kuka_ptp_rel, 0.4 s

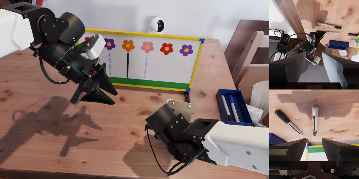R joints 46 92 45 -20 34 50, 292 -132 70, 63 -13 -77, 20 98 0, 37. L joints -23 101 92 -70 47 65, 288 52 218, -17 -72 -67, 98 -8 -16, 33. Camera 2 -11 586, 65 1 -76, 5 -100 3

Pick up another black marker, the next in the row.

R: PTP_REL {A1 -0.83, A2 6.68, A3 -4.12, A4 11.16, A5 -0.34, A6 -0.92}
R: GRIP(38.4)
L: GRIP(34.3)
